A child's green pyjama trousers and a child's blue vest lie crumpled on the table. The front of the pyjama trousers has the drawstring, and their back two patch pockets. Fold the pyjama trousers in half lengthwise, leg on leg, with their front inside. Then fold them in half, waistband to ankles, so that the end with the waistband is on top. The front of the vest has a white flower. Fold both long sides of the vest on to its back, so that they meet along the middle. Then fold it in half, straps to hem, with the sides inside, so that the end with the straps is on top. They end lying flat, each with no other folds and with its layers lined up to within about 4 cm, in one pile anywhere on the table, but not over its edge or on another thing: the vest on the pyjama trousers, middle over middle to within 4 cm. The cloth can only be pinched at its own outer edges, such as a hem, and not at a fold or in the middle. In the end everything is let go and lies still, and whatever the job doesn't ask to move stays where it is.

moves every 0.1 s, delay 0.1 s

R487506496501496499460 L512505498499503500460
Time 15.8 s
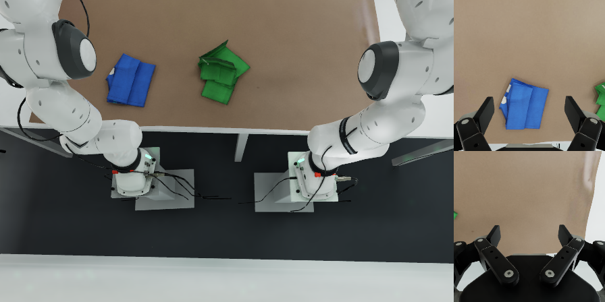C574 R612676445506600495599494492087e602618331 L397684460502600503600498499087e399622338

R474512493502492498460 L524510497497506499460
R463517489503488497460 L535516495496508499460
R458519485503485496465 L541519494495510498464
R459518480504484495480 L543520494494510498479
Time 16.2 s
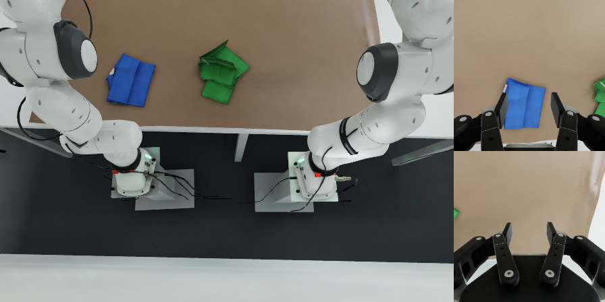C574 R604680446507600496600493498051e602618330 L403686460502600501600498494052e399623339

R462516478505484495490 L542519494494510498490
R464516478506484495500 L542518494494510498500
R466516478506484495500 L541518494494511497500
R466516479506484495500 L541518494494511497500
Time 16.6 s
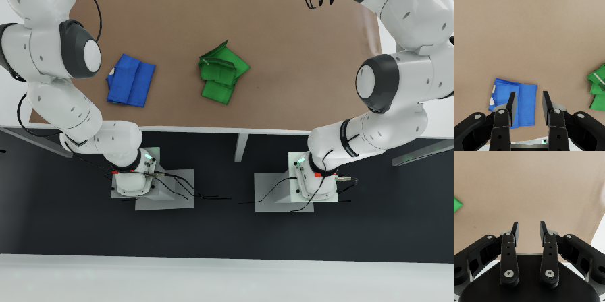C574 R590686442509600500599491513036e600617324 L416692458502600495599497485037e401623342

R466516480506484495500 L541517494494510497500
R466517481506483495500 L542517495494510498500
R466517482506483496500 L543516495494510498500
R466516482506484496500 L543515496494511498500
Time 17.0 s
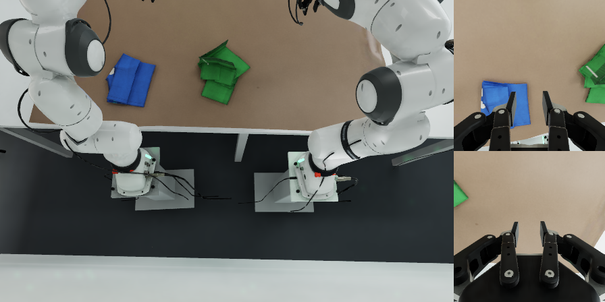C574 R577692438512599505595487527036e599617319 L427698455502599490597495475037e403625345

R466516482506484496500 L543515498494511498500
R466515482506484496500 L542514499494511498500
R466515483506484496500 L542514499494510498500
R466515483507484496500 L542514499494510499500
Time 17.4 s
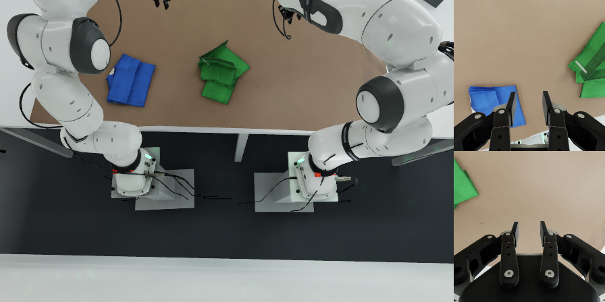C574 R564698434512599511590485540036e598617316 L439703453502599485594493466037e405626349

R467515484507483496500 L542515499494511499500
R467515484507483497500 L541515499494511500500
R467515484507483497500 L540515500494511500500
R467514485507484497500 L539515501494511501500
